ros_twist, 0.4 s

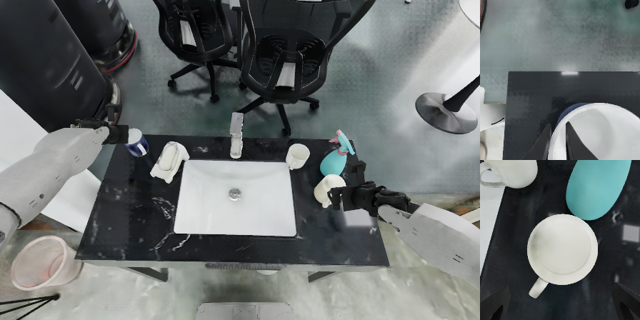R 477 -288 120, 56 10 -82, 17 -98 0, 88. L 720 484 84, 57 -1 -82, -1 -100 0, 12. Base. Head 0 58. Camera 158 59 814, 53 -2 -85, 0 -100 2

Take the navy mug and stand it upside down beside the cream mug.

right_twist: {linear: {x: 0.004, y: 0.036, z: 0.049}, angular: {x: 0.34, y: 0.06, z: -0.07}}
right_gripper: {position: 0.090}
left_twist: {linear: {x: -0.020, y: -0.023, z: 0.082}, angular: {x: -0.02, y: 0.03, z: 0.02}}
left_gripper: {position: 0.000}
cmd_vel: {linear: {x: 0.000, y: 0.000}, angular: {z: 0.000}}
head: {pan: 0.00, tilt: 0.00}
